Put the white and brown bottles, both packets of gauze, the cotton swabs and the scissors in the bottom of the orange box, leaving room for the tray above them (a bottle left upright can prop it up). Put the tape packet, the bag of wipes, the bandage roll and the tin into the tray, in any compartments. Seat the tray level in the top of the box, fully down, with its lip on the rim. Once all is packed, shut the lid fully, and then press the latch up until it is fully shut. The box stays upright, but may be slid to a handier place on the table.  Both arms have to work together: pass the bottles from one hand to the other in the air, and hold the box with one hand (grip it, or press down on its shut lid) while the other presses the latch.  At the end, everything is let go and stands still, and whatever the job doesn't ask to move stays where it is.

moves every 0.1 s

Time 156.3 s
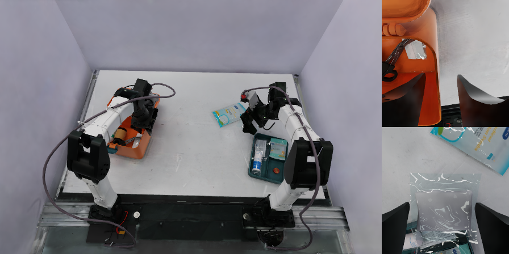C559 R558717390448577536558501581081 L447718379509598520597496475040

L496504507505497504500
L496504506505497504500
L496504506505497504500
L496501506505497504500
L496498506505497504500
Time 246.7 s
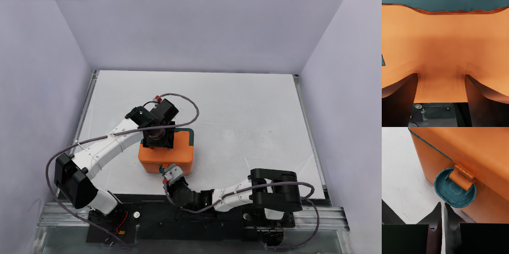C559 R470720332438523575577499564000 L466705356503594534600499494060

R501470500 L497512495499498503500
R501474501 L497512495498498503500
R501476504 L497512495498498503500
R501478507 L497512495497498503500
R501481508 L497512495497498503500
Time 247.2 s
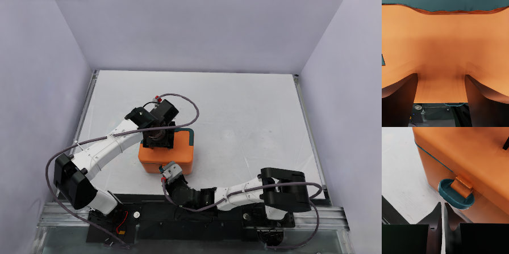C559 R469715332438524575577498564000 L466705356503594535600499494060

R501484510 L497512495497498503500
R501485511 L497512495497498503500
R501486510 L497512495497498503500
R500487507 L497512495497498503500
R500487504 L497512495497498503500
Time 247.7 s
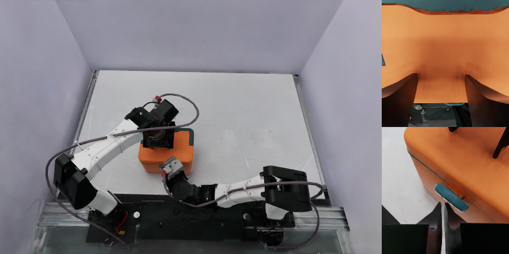C559 R470714335439524575578500563000 L466705356503594535600499494060

R500487503 L497512495497498503500
R500488502 L497512495497498503500
R500488502 L497512495497498503500
R500488502 L497512495497498503500
R501488502 L497512495497498503500
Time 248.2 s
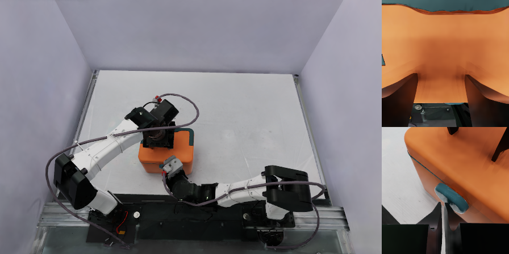C559 R470712335438524575577499564000 L466705356503594535600499494060

R500491502 L497512495497498503500
R500496501 L497512495497498503500
L497512494497498503500
R501502501 L497512494497498503500
R501502501 L497512494497498503500
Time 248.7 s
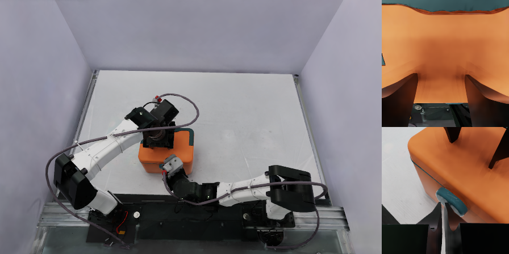C559 R469710335437523575577499564000 L466705356502594535600499495060

R501502501 L497512495497498503500
R501502501 L497512495497498502500
R501502501 L497512494497498502500
R501502501 L497512494497498502500
R501502501 L497512494497498503500
R501502501 L497512494497498503500
R501502501 L497512495497498503500
R501502501 L497512494497498503500
R500502501 L497512494497498503500
R500502501 L497512494497498503500
R500502501 L497512494496498503500
R500502501 L497512494496498503500
R500502501 L497512494496499503500
R500502501 L497512494496499503500
R500502503 L497512494496499503500
R501502505 L497512494496499503500
R500502505 L497512494496498503500
R501502505 L497512494496499503500
